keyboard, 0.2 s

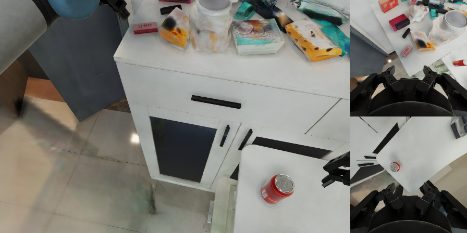R 338 457 100, -2 100 -5, 57 -3 -82, 85. L -148 304 508, 31 88 35, 74 0 -67, 85. Camera 1044, 0 84 55, 100 0 0

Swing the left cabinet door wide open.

R> d2 f3 w7 q1
